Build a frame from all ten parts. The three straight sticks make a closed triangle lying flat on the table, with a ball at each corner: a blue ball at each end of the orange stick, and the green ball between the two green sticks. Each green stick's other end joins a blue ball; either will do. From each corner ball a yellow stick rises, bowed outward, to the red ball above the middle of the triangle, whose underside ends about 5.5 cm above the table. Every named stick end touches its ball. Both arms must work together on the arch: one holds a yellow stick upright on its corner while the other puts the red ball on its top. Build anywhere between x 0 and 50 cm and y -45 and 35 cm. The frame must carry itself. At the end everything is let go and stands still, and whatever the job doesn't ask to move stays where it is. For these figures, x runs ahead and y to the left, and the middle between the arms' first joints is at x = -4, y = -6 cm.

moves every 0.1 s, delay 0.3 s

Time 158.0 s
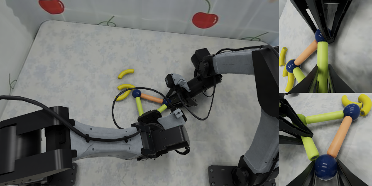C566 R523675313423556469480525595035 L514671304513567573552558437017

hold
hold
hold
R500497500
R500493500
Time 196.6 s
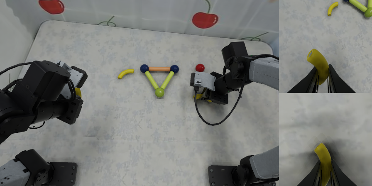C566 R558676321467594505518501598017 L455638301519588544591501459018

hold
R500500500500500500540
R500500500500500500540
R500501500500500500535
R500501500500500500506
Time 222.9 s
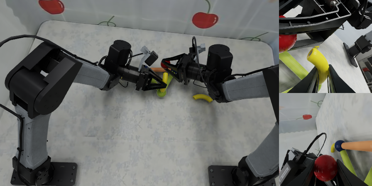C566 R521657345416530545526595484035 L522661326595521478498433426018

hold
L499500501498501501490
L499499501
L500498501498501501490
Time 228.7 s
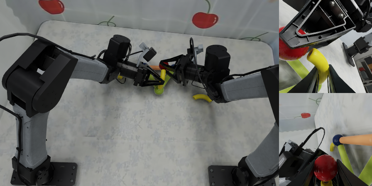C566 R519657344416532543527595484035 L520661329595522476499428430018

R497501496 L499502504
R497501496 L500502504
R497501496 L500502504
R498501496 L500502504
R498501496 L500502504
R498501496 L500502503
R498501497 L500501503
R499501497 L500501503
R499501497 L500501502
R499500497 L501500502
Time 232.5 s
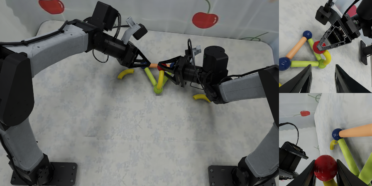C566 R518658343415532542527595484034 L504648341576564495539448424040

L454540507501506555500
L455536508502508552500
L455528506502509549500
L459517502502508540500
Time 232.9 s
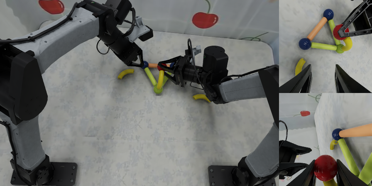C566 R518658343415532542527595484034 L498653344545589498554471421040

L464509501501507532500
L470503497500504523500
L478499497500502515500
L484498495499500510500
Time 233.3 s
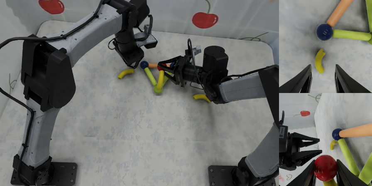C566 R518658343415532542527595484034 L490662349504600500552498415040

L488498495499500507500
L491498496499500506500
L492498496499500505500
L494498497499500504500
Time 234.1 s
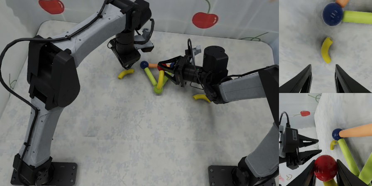C566 R518658343415532542527595484034 L485662348491600499550504414040

hold
hold
L499512499496499502500
L497523497493499504500
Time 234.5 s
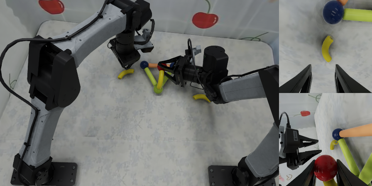C566 R518658343415532542527595484034 L485662348491600500550505414040

L497531497492499504500
L496533496492499504500
L498525497496500502500
L499520499
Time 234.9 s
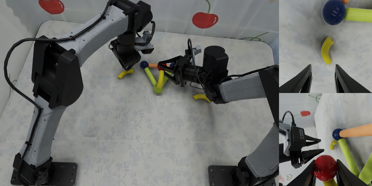C566 R518658343415531542527595484034 L484668348487599495550502414040

L500516501
L500515502
L501510503
L501507502
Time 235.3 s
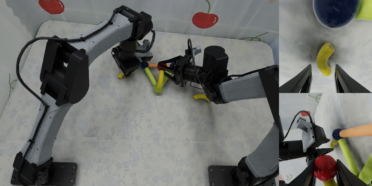C566 R518658343415531542527595484034 L483675346484598491550500414040

L500506501
L499505499
L499505499
L499505499
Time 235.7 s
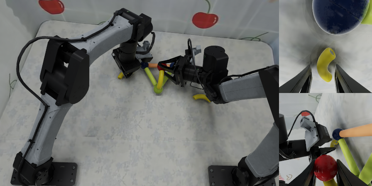C566 R518658343415531542527595484034 L484676347485599492550501414040

L500503500
L500502500
L500502499
L500502499
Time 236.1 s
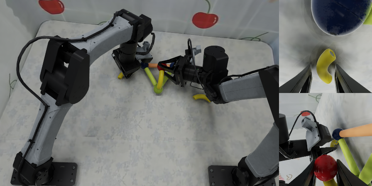C566 R518658343415531542527595484034 L484677347485599492550501414040

hold
hold
hold
hold
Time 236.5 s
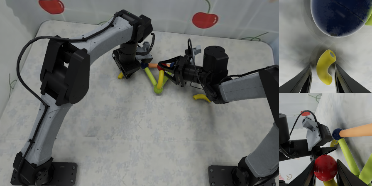C566 R518658343415531541527595484034 L484678347485599492550500414040

hold
L500500500500500500460
L500500500500500500460
L500500500500500500483
L500499500500500500484
L500500500500500500484
L500500500500500500484
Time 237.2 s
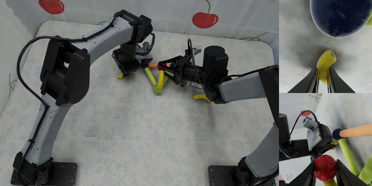C566 R518658343415531541527595484034 L484678347485599492550500414017

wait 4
L502476503502500498490
L504452506505500496490
L506432515512502491490
L507419523519504486490
L507416533529507480490
L509418545537509476490
L511433549541510476490
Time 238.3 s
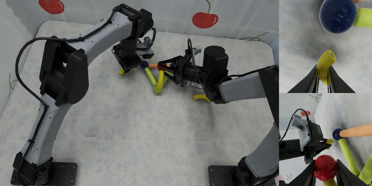C566 R518658343415531542527595484034 L485668349489599498549503413017

L518444555543511476490
L525456553543511478490
L530459552543510480490
L533460547543509480490
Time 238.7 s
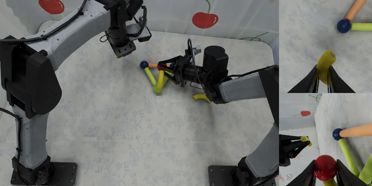C566 R518658343415531542527595484034 L485652357506597523545518413017

L534457543543508480490
L535465535541507482490
L536473530539506483490
L535471521538505482490
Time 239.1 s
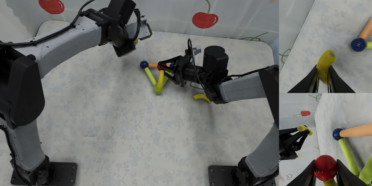C566 R518658343415531542527595484034 L489654365521585548541537417017

L533467516538504481490
L527461510538502480490
L524457504537502480490
L518453496536501479490
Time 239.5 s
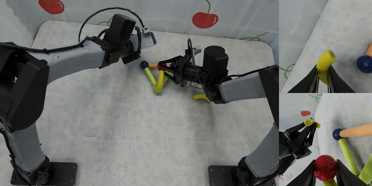C566 R518658343415531542527595484034 L497660367535566567540554426017

L513451491535501478490
L509453490532500480490
L507455491529500481490
L508464494524499484490
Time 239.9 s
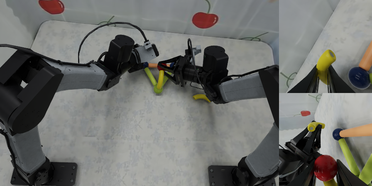C566 R518658343415531542527595484034 L501660363544544578545565438017

L509475495519499486490
L510483496515499489490
L509488497512499491490
L508485498510499492490
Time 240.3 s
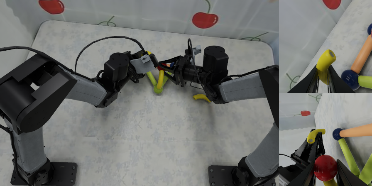C566 R518658343415531542527595484034 L503659358549526583550569449017

L507482499510499492490
L505479500509499493490
L503479501508499493490
L502480502507499494490
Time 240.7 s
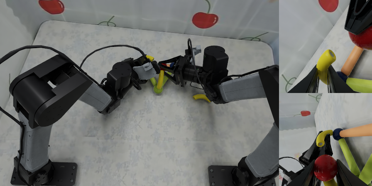C566 R518658343415531542527595484034 L505663356550522584552570451017

L501480502506499494490
L501481502506499495490
L501481502506499495490
L501483502505499495490
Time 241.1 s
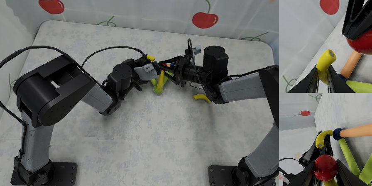C566 R518658343415531542527595484034 L506662356550520584553570452017

L501486501504500496490
L501490501503500498490
L500494500
L500496500
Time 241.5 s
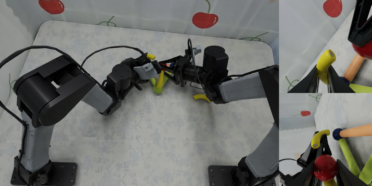C566 R518658343415531542527595484034 L506659356550515585555570455017

L500498500
hold
hold
hold
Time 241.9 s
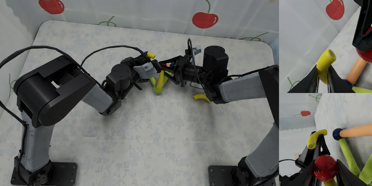C566 R518658343415531542527595484034 L506658357550514586556570456017

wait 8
L503503495499501500490
L505508490498502501490
L504508491498502501490
L503505495
L500502499
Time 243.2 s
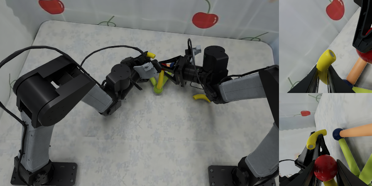C566 R518658343415531542527595484034 L507658356551514585555570456017

hold
L500502500
L500502500
hold
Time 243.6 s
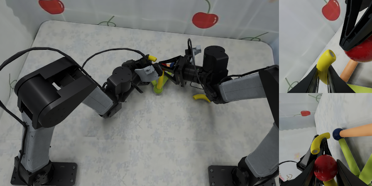C566 R518658343415531542527595484034 L507659354552515584554570454017

L500502501
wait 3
L500504500499500500490
L500506500
L500508500498500501490
L500510500
L499510500
L500510499
L500510499
L500510499
L499510500
L500510500
L500509499
L500507499
L500503500
L500503500
L500502500
L500502500
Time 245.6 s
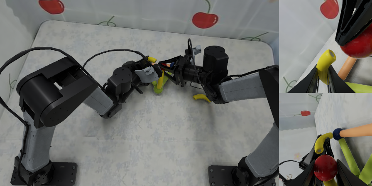C566 R518658343415531542527595484034 L507661354551516584554570453017

L500502500
L500502500
L500502500
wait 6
L500503500499500501490
L500505500
L500507500498500502490
L499509499
L499508499
L499508499
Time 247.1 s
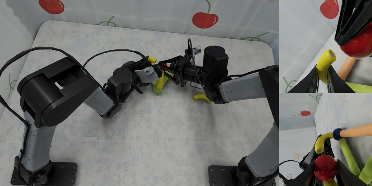C566 R518658343415531542527595484034 L507661354551516584554570453017

L499507499
L499504499
L499503499
L499503499
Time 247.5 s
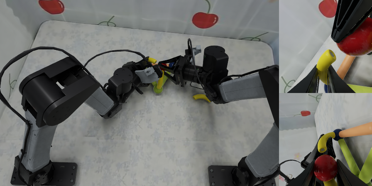C566 R518658343415531542527595484034 L508663354551517584554570453017

L499503499
L499503499
L499503499
L499503499
L499503499
L499503499
L499503499
L499503499
L499503499
L499503499
L499503499
L500503499
L499503499
L499503499
L499503499
L499503499
L499502499
L499502499
hold
L500493500501500499490
L501485501502500498490
L501485501
L501486501502500498490
L502487501503500498490
L502487502503500497490
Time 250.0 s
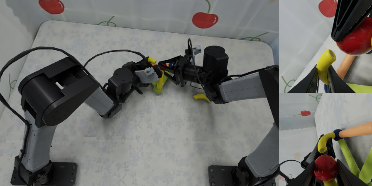C566 R518658343415531542527595484034 L507663354551519584553570452017

L502487502503500497490
L501487502503500497490
L502487502503500497490
L502487502503500497490
L502488502503500497490
L502488502503500497490
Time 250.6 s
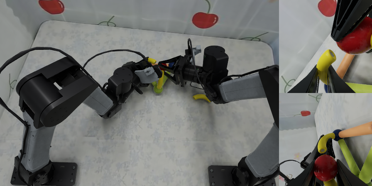C566 R518658343415531542527595484034 L507663354551519584553570452017

L502488502503500497490
L502488502503500497490
L502488502503500497490
L502489502503500497490
L502489502503500497490
L502490502503500497490
L502491502503500498490
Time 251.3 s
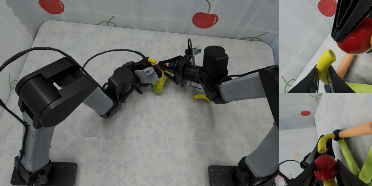C566 R518658343415531542527595484034 L507662354551519584553570452017

L501493501
L501495501
L501497501
hold
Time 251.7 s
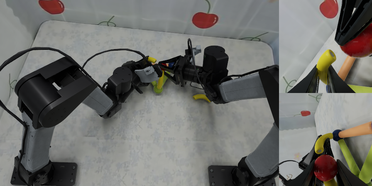C566 R518658343415531542527595484034 L507661354551517584554570453017

hold
hold
hold
L496501501
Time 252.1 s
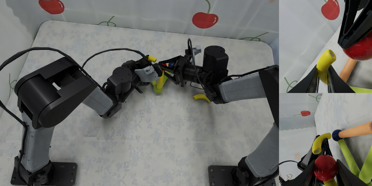C566 R518658343415531542527595484034 L507659354552515584554570454017

L491502501499499501490
L492503500
L492503500
L493505499
L494507498
L494507498
L494507498
L495506499
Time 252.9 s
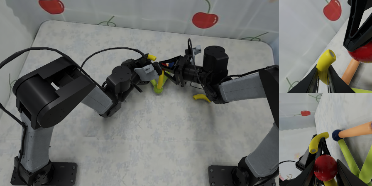C566 R518658343415531542527595484034 L507658355551515585555570455017

L497504500
L498502500
L499502499
hold
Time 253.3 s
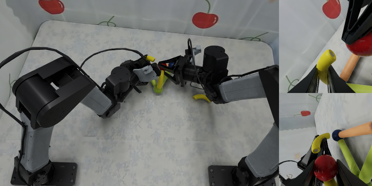C566 R518658343415531542527595484034 L506660354551516585554570454017

hold
hold
L502503498
L503504497
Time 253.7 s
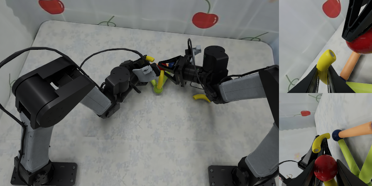C566 R518658343415531542527595484034 L506660354551516585554570454017

L503504498
L503504498
L502504498
L502504498
L502504498
L502504499
L502504499
L501504499
L501504499
L500504500
L500504500
L499503500
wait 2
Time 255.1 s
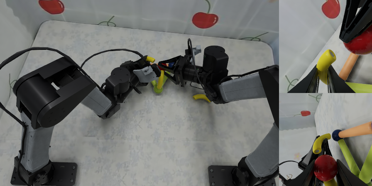C566 R518658343415531542527595484034 L506660354551516585554570454017

hold
L499502500499500501490
L498503500
L498503500
L498503500
L498503499
L499502499
L499503499
L500502499
L500502499
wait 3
L499503499
L499505499498500501490
L499507499
L499508499
L499508499
L499508499
L499508499
L499508499
L499508499
L499508499
L499507499
L499507499498500502490
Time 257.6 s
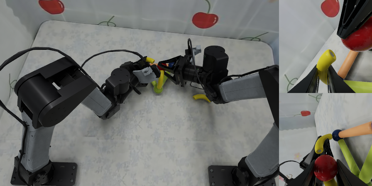C566 R518658343415531542527595484034 L506661353551517585554570454017

L499506499498500502490
L499506499498500502490
L499506499498500502490
L499506499498500502490
L499505499
L500503500
hold
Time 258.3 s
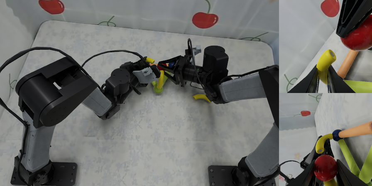C566 R518658343415531542527595484034 L505662353550518584554570453017

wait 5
L500498500
L500496500
L500493500
L500490500
L501490500500500502490
L502489500
L502489500502499502490
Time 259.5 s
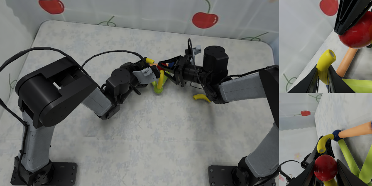C566 R518658343415531542527595484034 L505662353550519584553570453017

L503488501503499503490
L503488502504499503490
L503487502504499504490
L504487502504499504490
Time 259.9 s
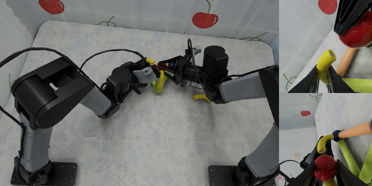C566 R518658343415531542527595484034 L505662353550521584552570451017

L504486501504499504490
L504487501504499503490
L504489500504499503490
L504488500504499502490
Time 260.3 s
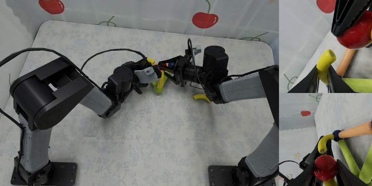C566 R518658343415531542527595484034 L506663353549523584549572452017

L503488500504500501490
L503488500504500500490
L503488500504500500490
L503488500504500500490
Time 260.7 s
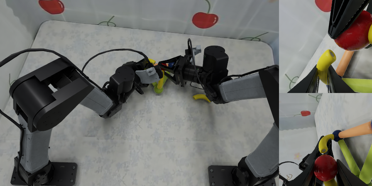C566 R518658343415531542527595484034 L506663353547524585547574453017

L503488500503500499490
L503488501503500499490
L502488501503500498490
L502489502503500497490
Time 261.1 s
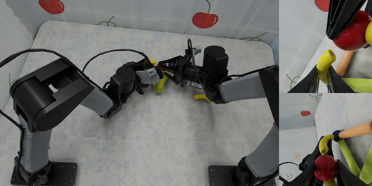C566 R518658343415531542527595484034 L506663353547524585546575453017

L502489502503500497490
L502489502503500497490
L502489502503500497490
L502489502503500497490
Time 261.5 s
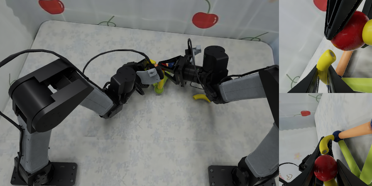C566 R518658343415531542527595484034 L506663353547525585545576453017

L502489502503500497490
L502489502503500497490
L502490502503500497490
L502490502503500497490
L502490502502500497490
L501492502502500498490
L501494502
L500497501
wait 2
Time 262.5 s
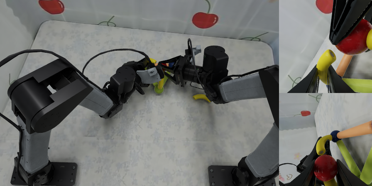C566 R518658343415531542527595484034 L507661353547522585547576454017

hold
hold
L503500498500501500490
R499500499 L506501496
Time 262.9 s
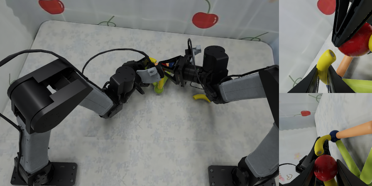C566 R518658343415531542527595484034 L507660353547522585547576455017

L506501496
L505501496
L502502498
L501503499
L501503498
L501503498
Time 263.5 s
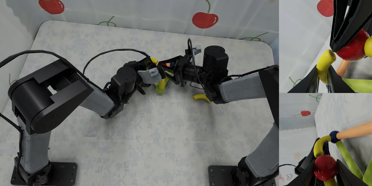C566 R518658343415531542527595484034 L508660352548521585547576455017

L501503499
L501503499
L501503499
L501503499
L501503499
L500503499
L500503499
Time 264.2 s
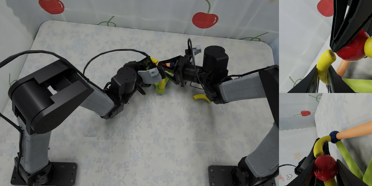C566 R518658343415531542527595484034 L508660352548521585547576455017

L500502500
L500502500
L500502500
L500502500
L500502500
L500502500
L500502500
L500502500
L500502500
L500502499
L500502499
L500502500
L500503499499501500490
L501503498
L501503498
L501503498
L501503498
L501503498
L501503498
L501503498
L501503498
L501502498
L501502499
L501502499
L500502499
L500502499
L500502499
L500502499
hold
L500502499
L499503498
L499503499
L499502499
L499502499
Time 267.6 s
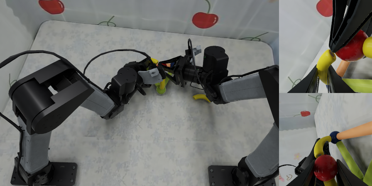C566 R518658343415531542527595484034 L508660352548522585547575454017

L499501499
L499501499
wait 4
L502501497500501501490
L505501495500502501490
L505501495
